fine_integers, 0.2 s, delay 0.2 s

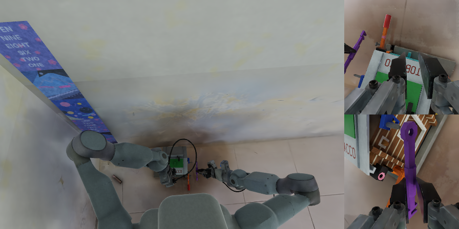R 312 -140 116, 31 67 -67, 47 -72 -51, 12. L 257 30 254, -14 -21 -97, -19 96 -18, 15. Camera 64 36 1572, 41 -3 -91, -8 -100 -1
31240,-13968,11594,-23514,-4585,-6169,1240,25714,3033,25390,2612,-29504,2997,1504

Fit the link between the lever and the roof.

31706,-12687,11053,-23637,-4234,-5921,0,25717,3041,25378,2620,-29499,3004,1520
